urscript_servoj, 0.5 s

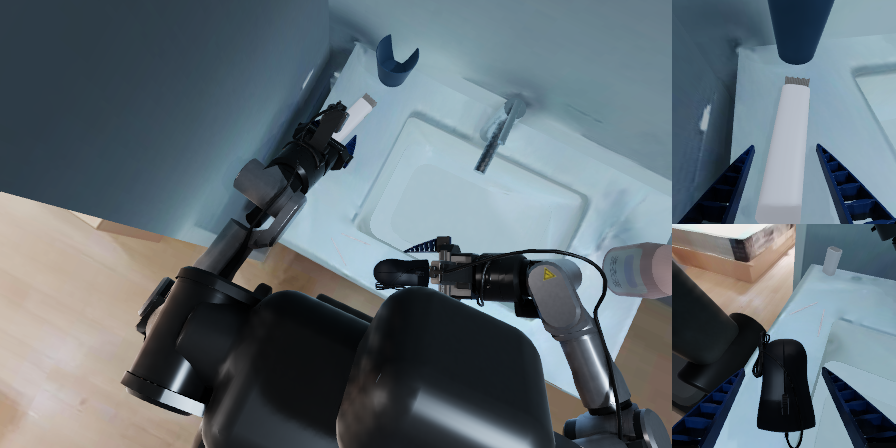R joints -20 -49 38 -104 83 -69 6, 197 -43 161, -31 74 -60, 92 39 0, 86. L joints 7 18 -8 -114 -166 -46 -93, 417 218 132, 77 -13 -63, -16 -99 0, 66. Camera 119 89 1173, 11 5 -99, 42 -91 0
servoj([-0.3513, -0.8595, 0.6583, -1.8230, 1.4512, -1.2057, 0.0978]) # right
rq_move(38) # right
servoj([0.1198, 0.3159, -0.1475, -1.9963, -2.9043, -0.8020, -1.6277]) # left
rq_move(87) # left

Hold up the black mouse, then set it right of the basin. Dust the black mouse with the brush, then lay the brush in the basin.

servoj([-0.3443, -0.8080, 0.6907, -1.7382, 1.4767, -1.1877, 0.0355]) # right
rq_move(138) # right
servoj([0.1197, 0.3168, -0.1488, -1.9961, -2.9044, -0.8008, -1.6285]) # left
rq_move(189) # left
